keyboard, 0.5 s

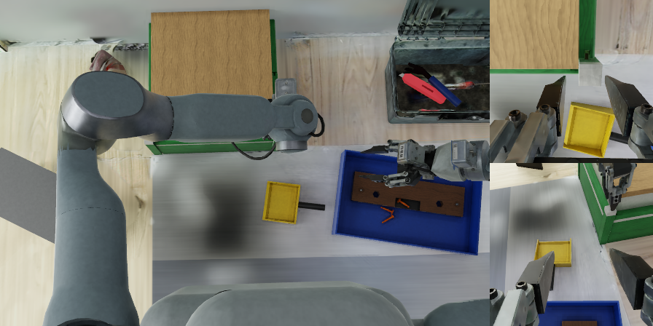R 258 1038 187, -77 64 9, 11 0 99, 51. L 79 1161 283, -2 99 14, 100 2 4, 35. Camera 1330, 0 98 18, 100 0 0

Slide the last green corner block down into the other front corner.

L> a63 r63 s45 i5 e12 l1
